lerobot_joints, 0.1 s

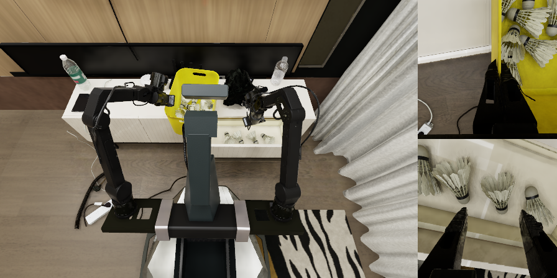R joints 16 104 -73 20 -13 -3, 397 -248 32, 25 -1 -97, 27 -96 8, 53. L joints -29 91 -75 13 18 -8, 431 183 180, 56 -13 -82, -15 -99 5, 3. Camera -198 -29 950, 48 1 -88, 2 -100 0
{"right_j1.pos": 15.7, "right_j2.pos": 104.4, "right_j3.pos": -72.6, "right_j4.pos": 19.7, "right_j5.pos": -13.1, "right_j6.pos": -2.8, "right_grip.pos": 53, "left_j1.pos": -29.0, "left_j2.pos": 90.5, "left_j3.pos": -74.6, "left_j4.pos": 12.7, "left_j5.pos": 18.3, "left_j6.pos": -8.3, "left_grip.pos": 3}

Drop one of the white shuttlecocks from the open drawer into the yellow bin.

{"right_j1.pos": 12.1, "right_j2.pos": 107.7, "right_j3.pos": -71.0, "right_j4.pos": 18.1, "right_j5.pos": -10.1, "right_j6.pos": -3.7, "right_grip.pos": 54, "left_j1.pos": -29.0, "left_j2.pos": 90.5, "left_j3.pos": -74.6, "left_j4.pos": 12.7, "left_j5.pos": 18.3, "left_j6.pos": -8.3, "left_grip.pos": 0}
